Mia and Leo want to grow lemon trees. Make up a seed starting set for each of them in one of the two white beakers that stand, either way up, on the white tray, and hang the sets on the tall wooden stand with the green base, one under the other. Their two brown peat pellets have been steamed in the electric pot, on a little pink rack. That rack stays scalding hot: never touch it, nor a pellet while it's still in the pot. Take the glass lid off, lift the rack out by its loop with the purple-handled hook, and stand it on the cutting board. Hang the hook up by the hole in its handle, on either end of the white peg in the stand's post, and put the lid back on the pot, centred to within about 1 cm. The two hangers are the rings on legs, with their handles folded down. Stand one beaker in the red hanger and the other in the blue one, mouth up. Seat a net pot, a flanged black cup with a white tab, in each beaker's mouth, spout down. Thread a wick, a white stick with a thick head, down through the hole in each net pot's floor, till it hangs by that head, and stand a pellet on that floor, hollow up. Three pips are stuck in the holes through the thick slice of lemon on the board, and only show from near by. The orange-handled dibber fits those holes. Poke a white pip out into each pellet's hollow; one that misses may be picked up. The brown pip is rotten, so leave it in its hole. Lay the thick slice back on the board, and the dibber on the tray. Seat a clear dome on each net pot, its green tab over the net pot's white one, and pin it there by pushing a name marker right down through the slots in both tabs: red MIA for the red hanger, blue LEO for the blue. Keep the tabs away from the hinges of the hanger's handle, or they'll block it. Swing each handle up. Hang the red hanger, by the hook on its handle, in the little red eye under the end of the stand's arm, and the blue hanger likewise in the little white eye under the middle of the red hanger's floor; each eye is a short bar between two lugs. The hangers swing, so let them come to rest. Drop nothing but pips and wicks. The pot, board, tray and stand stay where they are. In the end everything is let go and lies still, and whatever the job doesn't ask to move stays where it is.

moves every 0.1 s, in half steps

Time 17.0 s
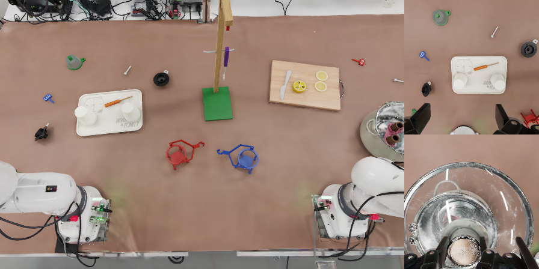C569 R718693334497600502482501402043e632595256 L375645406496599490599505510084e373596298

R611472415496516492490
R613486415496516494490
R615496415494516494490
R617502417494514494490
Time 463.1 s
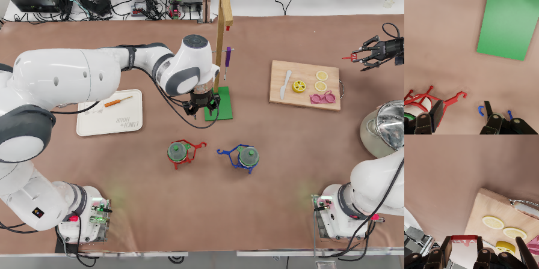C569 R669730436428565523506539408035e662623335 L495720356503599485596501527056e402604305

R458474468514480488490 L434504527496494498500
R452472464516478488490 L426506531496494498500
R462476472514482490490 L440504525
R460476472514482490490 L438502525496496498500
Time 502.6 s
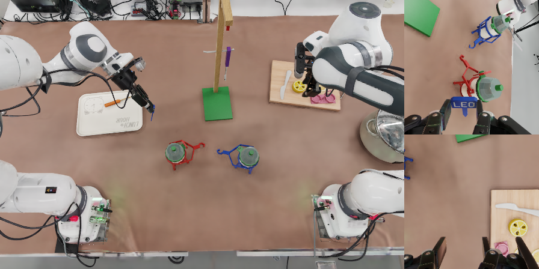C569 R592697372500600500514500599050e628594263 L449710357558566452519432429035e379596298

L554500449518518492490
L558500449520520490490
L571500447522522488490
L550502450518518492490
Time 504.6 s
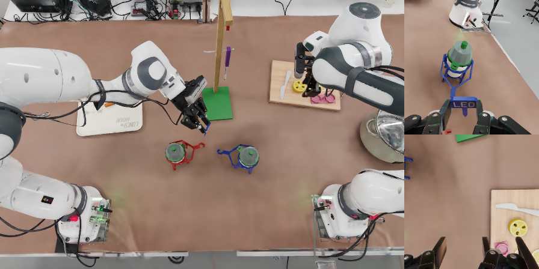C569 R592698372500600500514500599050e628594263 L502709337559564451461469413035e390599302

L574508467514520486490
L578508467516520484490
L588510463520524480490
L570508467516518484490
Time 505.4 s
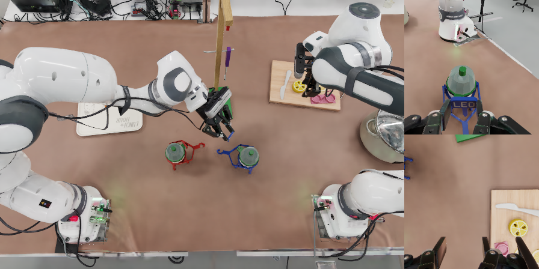C569 R592698372500600500514500599050e628594264 L523711330561562450443490418035e398605310

L558514473514516488490
L548518476512516490490
L542518478512516492490e518524530
L538516478512514494490
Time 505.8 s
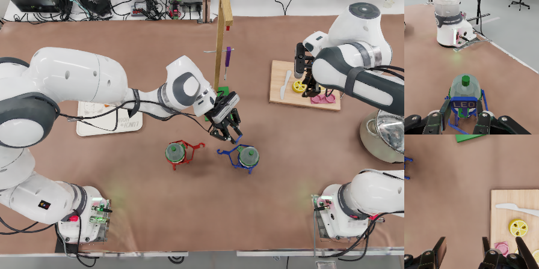C569 R592698372500600500514500599050e628594264 L530713328562560449439496421035e402608313

L528512480510512496490
L518514484510510498490
L508516486508510498490
L504518486508508500490
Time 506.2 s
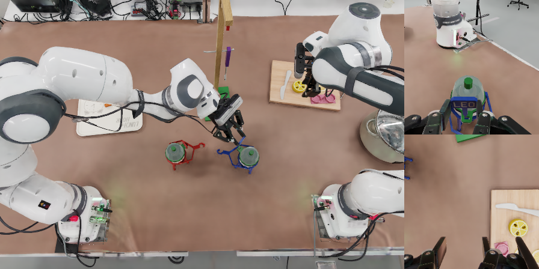C569 R592698372500600500514500599050e628594264 L532715328562560449438498422035e403611316

L504520486508508500490
L504520486508508500490
L504516484508508500490
L504510484508508500490
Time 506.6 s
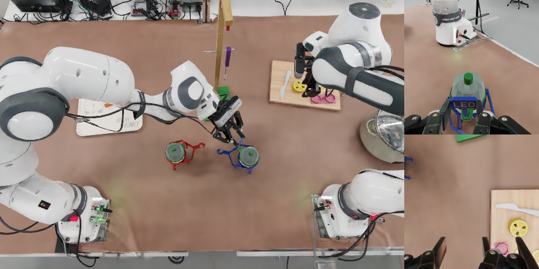C569 R592698372500600500514500599050e628594264 L532718328562560449438498422035e404612317

L506504484508508500490
L506498484508508502490
L504498484508506502490
L504498484508506502490
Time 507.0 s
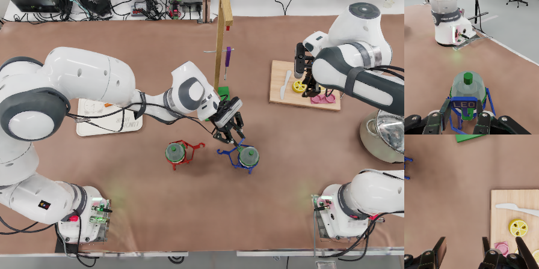C569 R592698372500600500514500599050e628594264 L533718328561560449437499423035e404612318

L502498486506504502490
L500500490
L496502496
L494502498
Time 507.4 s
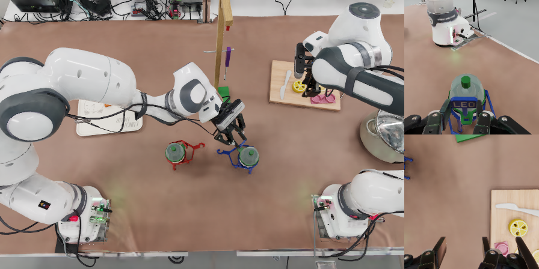C569 R592698372500600500514500599050e628594264 L533718326560562449435502424035e405612317

L494502500
L494502500
L494502500
L494502500
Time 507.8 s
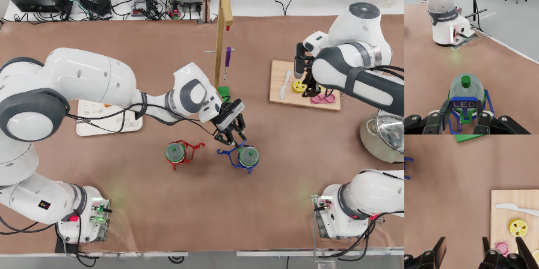C569 R592698372500600500514500599050e628594264 L533718326560562450435501424035e404612317

L494500500
L496500500
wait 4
L498502498
L498506500
L498510500
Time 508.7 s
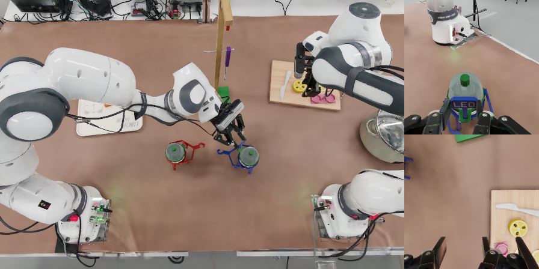C569 R592698372500600500514500599050e628594264 L533719326560562450436500424035e404612317

L500514500
L500516500500498498490
L502518502
L504518502
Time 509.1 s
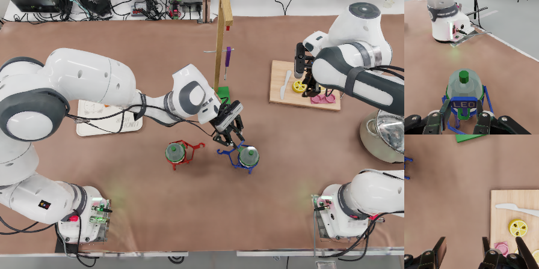C569 R592698372500600500514500599050e628594264 L532720326560563450436500423035e404612317

L506518500
L506518500
L506516500
L506516500
L506516500
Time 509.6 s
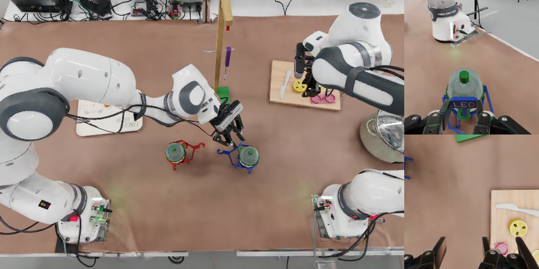C569 R592698372500600500514500599050e628594264 L532721326560563450436500423035e404613318

L506516500
L506512498
L508506498
L508494498
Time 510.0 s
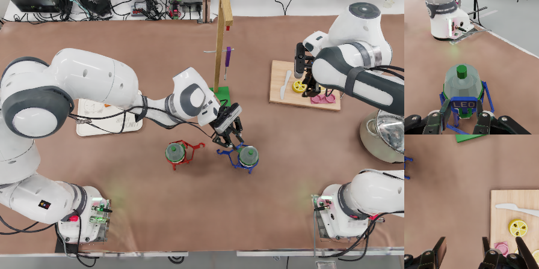C569 R592698372500600500514500599050e628594264 L532725326560562450436500423035e405614320

L508484502
L508480504
L506482504
L504484502
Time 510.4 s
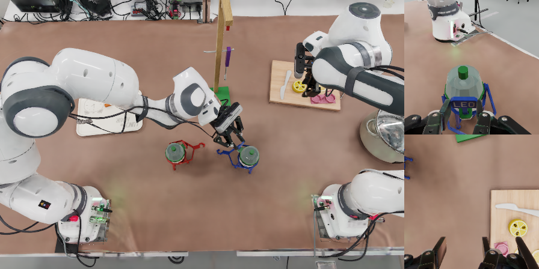C569 R592698372500600500514500599050e628594264 L533724326561561450436501423035e405614320

L500488500
L496492498
L496494496
L494496496
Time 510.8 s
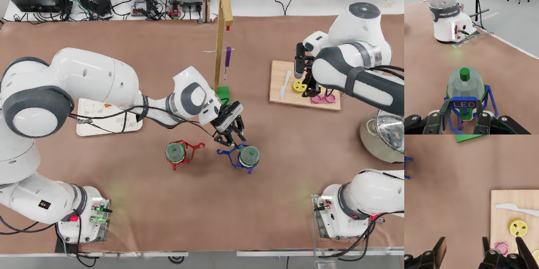C569 R592698372500600500514500599050e628594264 L534723327562561450437501423035e405614320

L494498496
L494500496
L492502496
L492504498
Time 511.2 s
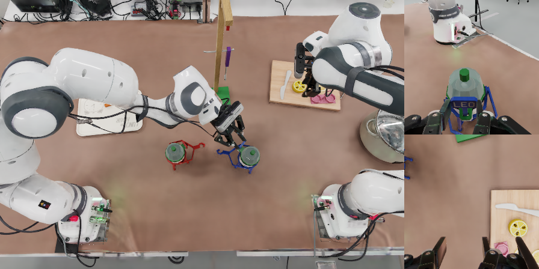C569 R592698372500600500514500599050e628594264 L534722326562561450436501423035e405614319

L492504498
L494504500
L494504498
L496502498
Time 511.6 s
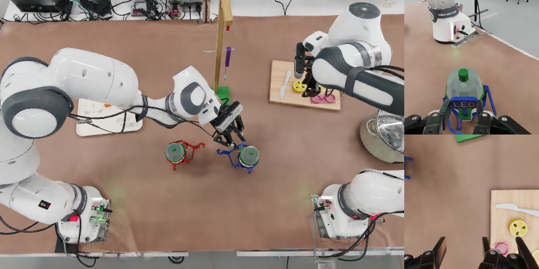C569 R592698372500600500514500599050e628594264 L533722326561561450436501423035e405614319

hold
hold
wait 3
L502508502
L502516502
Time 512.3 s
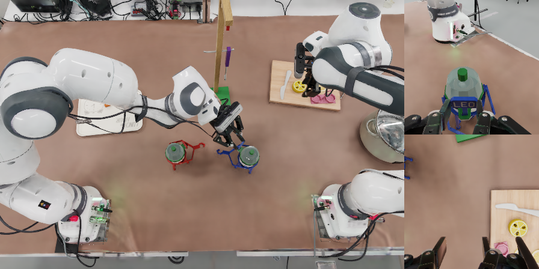C569 R592698372500600500514500599050e628594264 L532723326561562450436501423035e405614319

L502524502
L504530500
L506532502
L508536504
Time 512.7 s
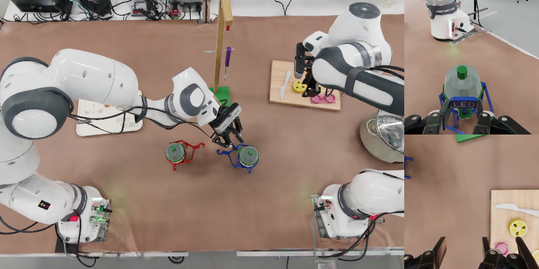C569 R592698372500600500514500599050e628594264 L531724326560562450436500423035e405614319

L512536504
L514538506
L514540506
L516538508
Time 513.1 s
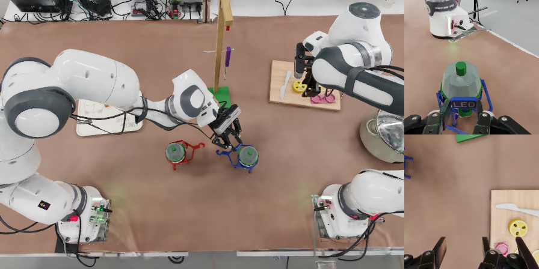C569 R592698372500600500514500599050e628594264 L531727325560562450436499423035e406615320

L516532508
L516526508
L518522508
L518520508
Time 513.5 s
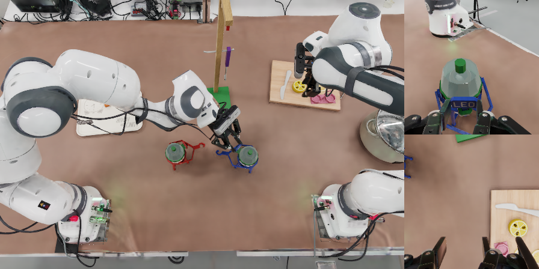C569 R592698372500600500514500599050e628594264 L531728325560562450436499423035e406615320

L518518508
L518516508
L516510508
L516502506
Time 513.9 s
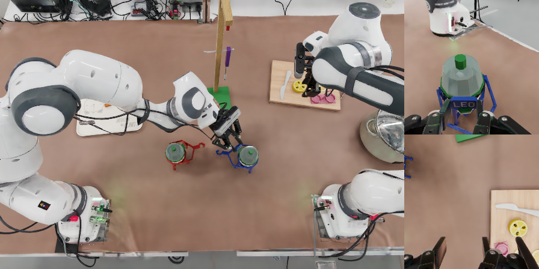C569 R592698372500600500514500599050e628594264 L532730326560562450436500423035e407617322

L510502502
L506502500
hold
hold
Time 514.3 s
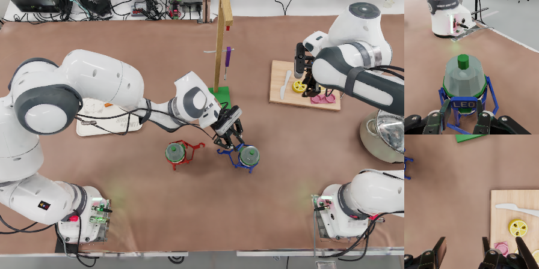C569 R592698372500600500514500599050e628594264 L533730327561561450436501423035e408618322

hold
L496500498
L496500498
L496500498
L496502498
L496502498
L496502498
R512500504500504500500 L496500498498500500515
R524500508500506500500 L496500498498500500515
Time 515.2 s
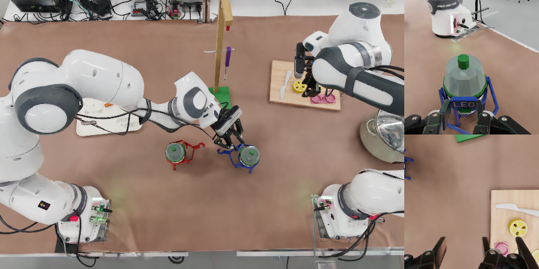C569 R592698372500600500514500599050e628594264 L534730327561561450437501423036e408618323

R548500514500514500500 L490492504500500500515
R570500521500520500500 L484480508500500500512
R590502527500526498500 L476464516
R600502527500528498500 L470452520
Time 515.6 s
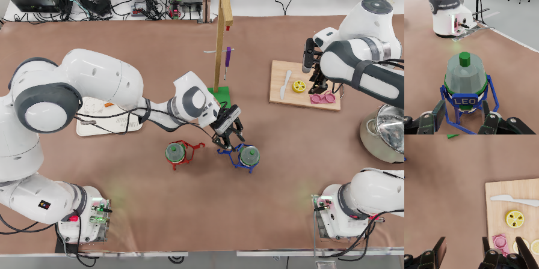C569 R600697376498600500522500597050e628594264 L533730328562561450437501422050e407618323

R584504521500522496500 L470452516
R578506517498522496500 L466446512
R576508517498522496500 L462444508
R570508517498522496500 L462454502498502510485
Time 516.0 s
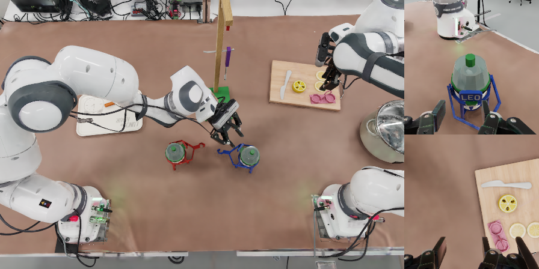C569 R611697379498600500532500595050e628594265 L531726331563560451438501422050e405616323

R566508517500520496500 L462466498496502518485
R544508512500516496500 L458480496492498532485
R528508508500510496500 L454490498490496542500
R516506506500508496500 L454494502488494552500
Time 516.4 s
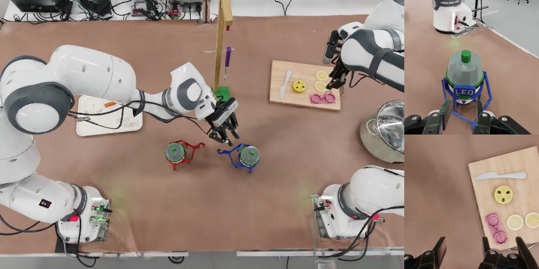C569 R617697380498600500537501593050e628594266 L527727331556564448439490421035e404615321

R512506506500506496500 L458492506487492554500
R512506506500506496500 L464488510489490556500
R512506506500506496500 L464488512491488558500
R510506506 L464490514493486558500
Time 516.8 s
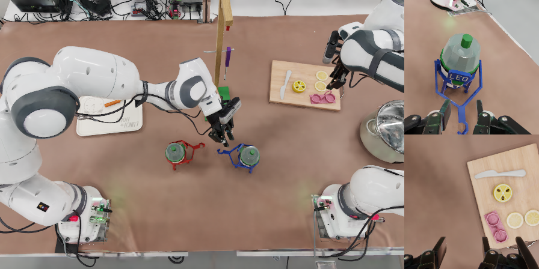C569 R617697380499600500538501592050e628594266 L522729331541573446448470420035e407615319

R506504506 L464492514495486560500
R504502506 L464494516497486560500
R502500506 L466496518497484560500
R500498504 L468500520499484558500
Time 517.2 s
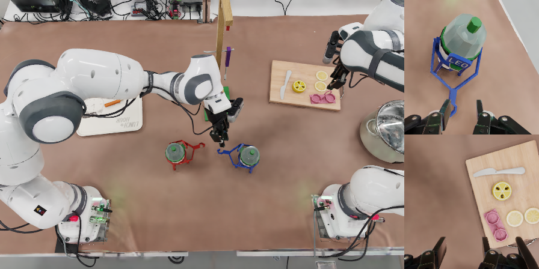C569 R618698380500600499539501592050e629594267 L518730330526579445461457419035e410616318

L468504522501482558500
L470508522503482560500
L470508524505482560500
L470506524509482560500
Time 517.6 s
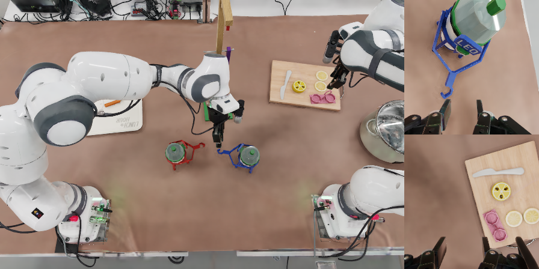C569 R618698381500600500539500592050e629594267 L513733331507584446482448417035e416620318

L470504526511482560500
L470502528513480560500
L470500530517480558500
L470500532519480558500
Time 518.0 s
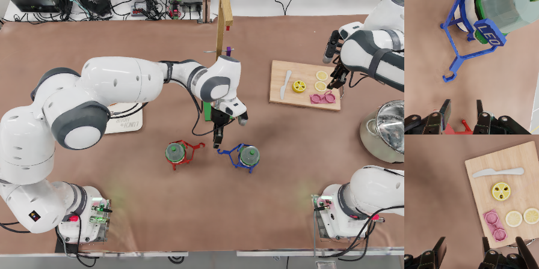C569 R618698381500600500539500592050e629594267 L509736331490585448502448414035e422625317

L468498532521480558500
L468498532523480558500
L468496532525482558500
L470496534529482558500
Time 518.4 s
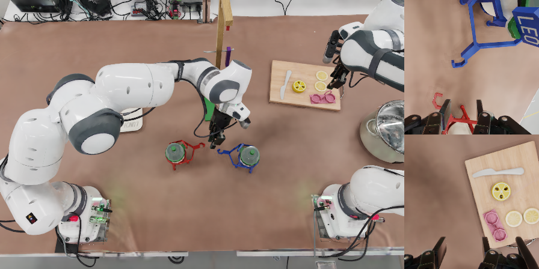C569 R618698381500600500539500592050e629594267 L504739332472583452522457412035e428631316

L470496534531482558500
L472494534533482554500
L474492534534484550500
L478486534530488542500
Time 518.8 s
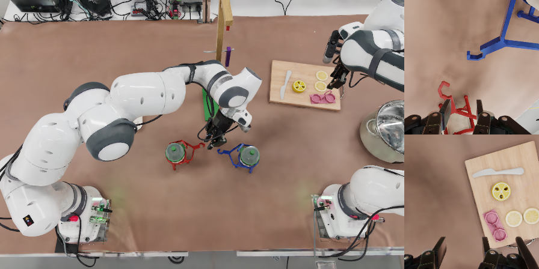C569 R618698381500600500539500592050e629594267 L500742332457580458536472411035e434638315

L480482534530490538500
L480480534530490536500
L480478534530490534500
L482478532530490532500
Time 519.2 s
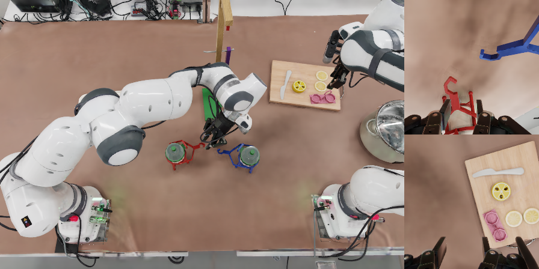C569 R618698381500600500539500592050e629594267 L498744333448576462542484411035e438644314

L482478532530492532500
L486474530526494526500
L492472528522496518500
L494468526520496514500
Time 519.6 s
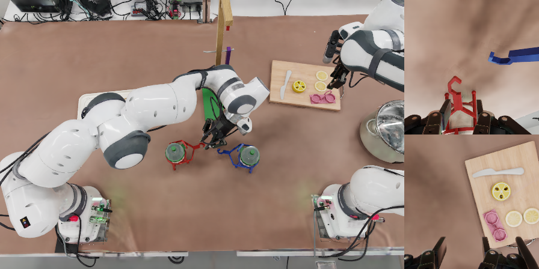C569 R618698381500600500539500592050e629594267 L497745334443574464545492411035e440648313

L492464528518498512500
L492462528516498512500
L492464526516498510500
L496470520514498508500
